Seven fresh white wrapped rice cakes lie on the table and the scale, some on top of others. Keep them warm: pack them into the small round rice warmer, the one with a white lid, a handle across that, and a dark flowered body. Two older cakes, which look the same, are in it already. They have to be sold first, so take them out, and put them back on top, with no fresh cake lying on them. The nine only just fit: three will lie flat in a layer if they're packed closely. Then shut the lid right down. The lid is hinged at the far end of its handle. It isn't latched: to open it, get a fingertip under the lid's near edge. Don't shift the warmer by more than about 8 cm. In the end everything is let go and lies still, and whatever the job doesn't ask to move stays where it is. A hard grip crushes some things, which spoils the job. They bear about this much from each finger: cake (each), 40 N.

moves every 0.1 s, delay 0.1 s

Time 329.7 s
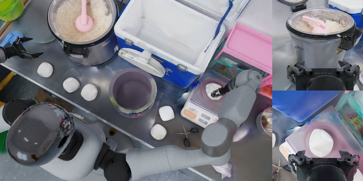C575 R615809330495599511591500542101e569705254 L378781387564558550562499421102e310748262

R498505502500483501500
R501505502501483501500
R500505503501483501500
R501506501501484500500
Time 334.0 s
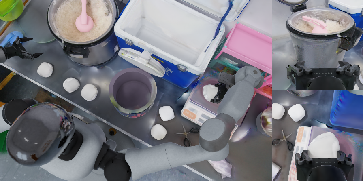C575 R602808324480598499532508594077e568704256 L378781387564558550562499421102e310748262

R450489476497493503500e501486465
R448488474498492503500e500488463
R445487474498491502500e499490462
R444487473499490501500e499493461
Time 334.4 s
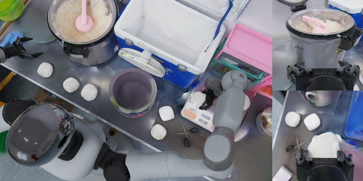C575 R583804314478597492524513596077e568699242 L378781387564558550562499421102e310748262

R443487475500489500500e498496462
R445487476501489499500e497499463
R446487477502489498500e497502465
R450488478503489497500e497504467
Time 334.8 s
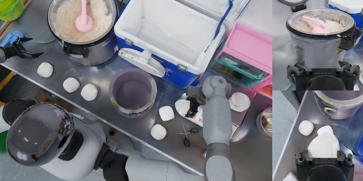C575 R562799304480597489512514598077e567698227 L378781387564558550562499421102e310748262

R454490480504489497500e497505471
R460491482504490497500e497506475
R466493484503492497500e497506480
R473495487503493497500e498506485
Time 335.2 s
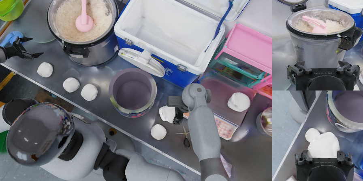C575 R546795296486599491499509600077e566700216 L378781387564558550562499421102e310748262

R480496491503494498500e498505489
R488497495502497499500e499503493
R495499498e500501498
hold
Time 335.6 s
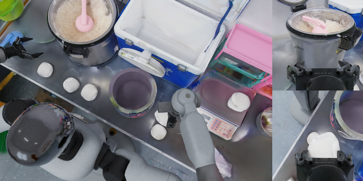C575 R539794293489599493493506600077e565701212 L378781387564558550562499421102e310748262

hold
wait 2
R499499505e500495507
R492498517500500498500e501486522
R482498534501499497500e502477544
